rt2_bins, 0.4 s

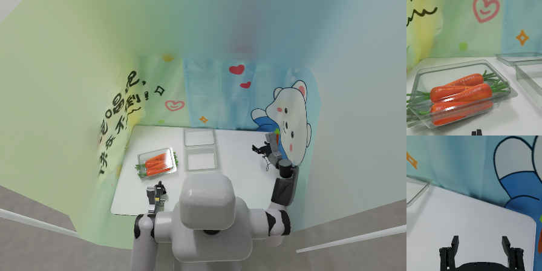R 467 -319 152, 79 22 -58, 27 -96 0, 70. L 291 273 39, 93 -5 -35, -5 -100 -1, 0. Camera -103 30 1259, 50 -1 -86, -3 -100 0

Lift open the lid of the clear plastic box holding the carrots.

0 128 128 128 128 128 128 0 148 134 124 128 128 128 255
